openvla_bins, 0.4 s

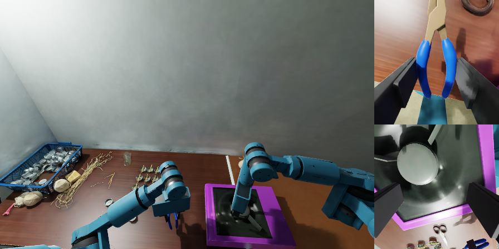R 206 326 657, 0 83 56, -41 51 -75, 72. L -62 389 682, -1 83 56, 98 -12 19, 42. Base. Camera 776, 0 -83 -56

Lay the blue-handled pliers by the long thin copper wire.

128 128 128 128 128 128 255 128 128 128 128 128 128 140 133 138 132
